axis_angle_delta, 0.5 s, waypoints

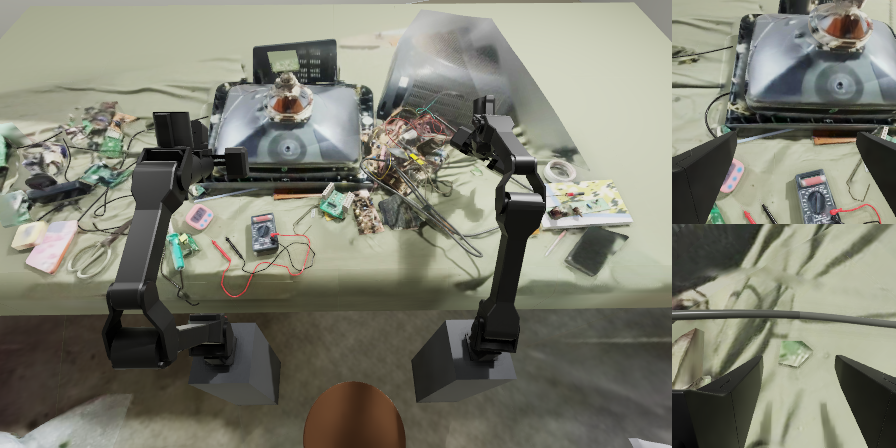R 540 -418 79, 37 -37 -85, -70 -71 0, 50. L 349 305 294, 78 -3 -63, -1 -100 3, 86. Camera -199 40 874, 54 -1 -84, -2 -100 0

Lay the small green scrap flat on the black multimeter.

right position: 1.2 -1.6 -6.6; rotation: -0.09 0.22 -0.97 1.6; gripper: 5.0
left position: 0.0 0.0 0.0; gripper: 8.6
